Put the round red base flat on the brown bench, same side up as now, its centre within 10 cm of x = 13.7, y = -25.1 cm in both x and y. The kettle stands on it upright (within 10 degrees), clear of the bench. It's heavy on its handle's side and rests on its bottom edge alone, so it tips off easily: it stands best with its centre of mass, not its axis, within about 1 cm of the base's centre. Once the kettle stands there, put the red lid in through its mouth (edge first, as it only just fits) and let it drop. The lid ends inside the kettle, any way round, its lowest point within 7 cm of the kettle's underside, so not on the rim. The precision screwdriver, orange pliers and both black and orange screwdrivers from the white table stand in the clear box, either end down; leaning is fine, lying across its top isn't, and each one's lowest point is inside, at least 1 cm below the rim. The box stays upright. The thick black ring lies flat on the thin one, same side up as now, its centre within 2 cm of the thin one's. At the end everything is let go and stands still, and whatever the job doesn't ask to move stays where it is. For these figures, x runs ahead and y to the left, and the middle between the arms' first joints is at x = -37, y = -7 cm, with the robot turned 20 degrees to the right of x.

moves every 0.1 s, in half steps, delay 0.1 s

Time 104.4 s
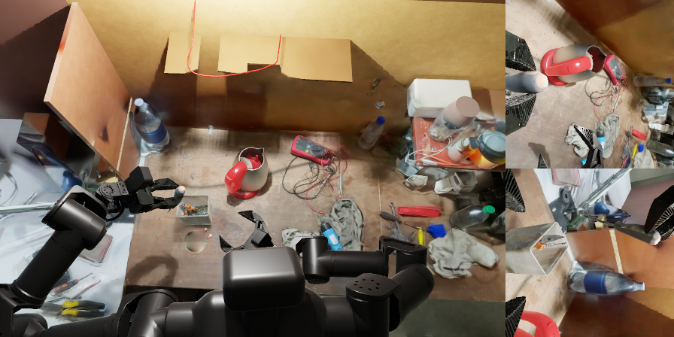C570 R481803318425534557561501579095e613758274 L452771334565569531543500410027e378718237

L532506520506490481490
L517506510503494490490
L513506510501494492490
L517502510503494488490
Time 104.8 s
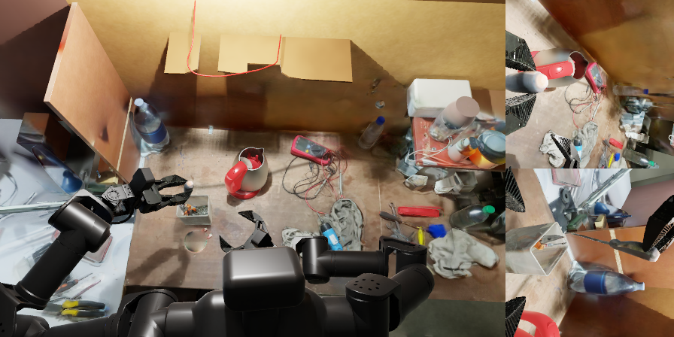C570 R481803318425534557561501579095e613758274 L458772338570560538549498413027e378720237

L515506510503494490490e502514498
L513506510501494492490
L513500510503496492490
L509500509503496494490
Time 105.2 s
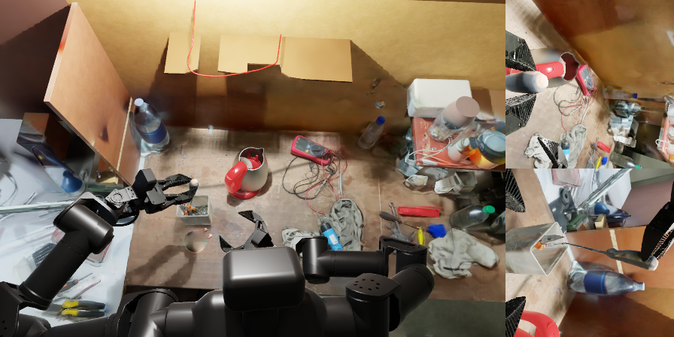C570 R481803318425534557561501579095e613758274 L461772340572555542552497415027e378722237

L509502507501496494490
L509502509503496494490
L505502507
hold
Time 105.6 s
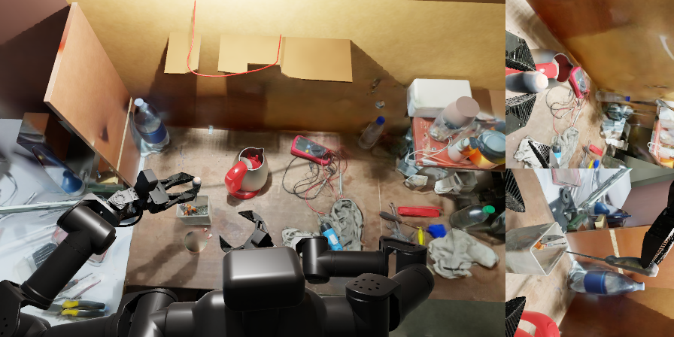C570 R481803318425534557561501579095e613758274 L463773341573551545554496416027e378722237

hold
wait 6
L498526500
L498552500
L497572496
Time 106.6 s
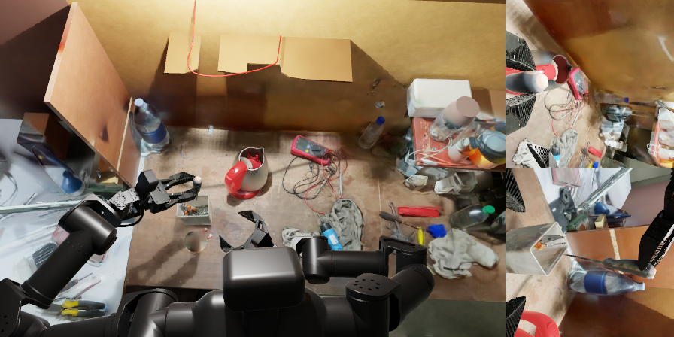C570 R481803318425534557561501579095e613758274 L463775342573550546554498416027e378720238

L499572494
L499574494
L499576492
L495580487
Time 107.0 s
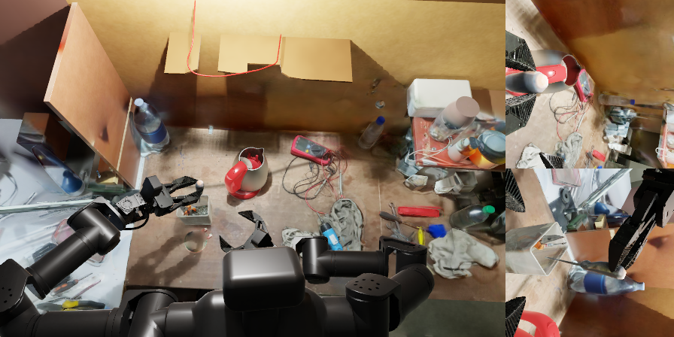C570 R481803318425534557561501579095e613758274 L463787343573549547555498417027e378712248

L498582484494502501490
L499574488
L499564490
L499550490
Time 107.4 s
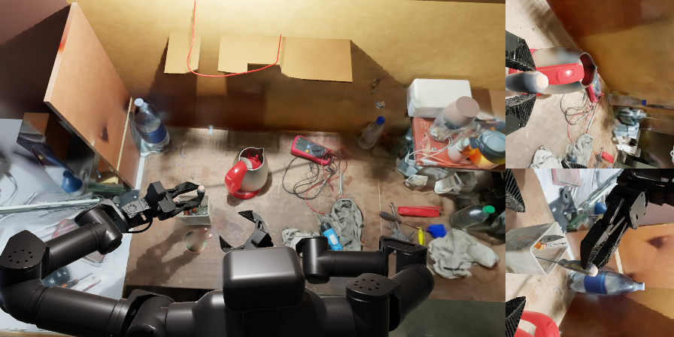C570 R481803318425534557561501579095e613758274 L463802342573550546555497416027e381707263

L501530492
L501524494
L502522498
L500524498
